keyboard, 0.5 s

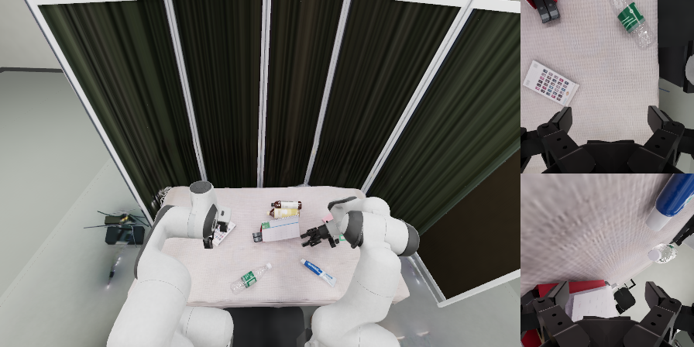R 257 1108 561, -87 47 -17, -14 -55 -82, 85. L -187 849 444, -2 100 -1, -7 -1 -100, 85. Camera 1163, 1 72 70, 100 -2 0

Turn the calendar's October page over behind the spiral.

R> a7 r1 s3
